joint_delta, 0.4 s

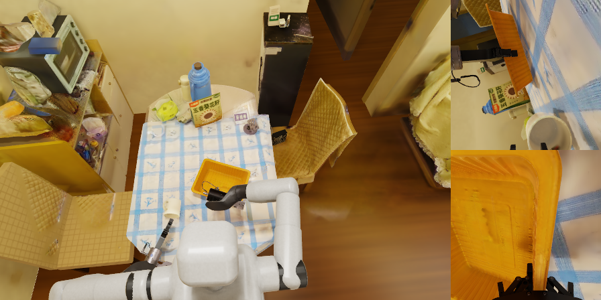R joints 84 13 -116 -87 -85 -50 28, 441 8 41, 37 8 -93, -87 37 -31, 4. L joints -5 74 81 -110 42 39 48, 306 227 84, 91 -40 -12, 1 31 -95, 36. Camera -94 -47 1373, 53 -2 -85, -7 -100 -3

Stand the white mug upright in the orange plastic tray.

R500501500498501501501515 L456484483541518432465499
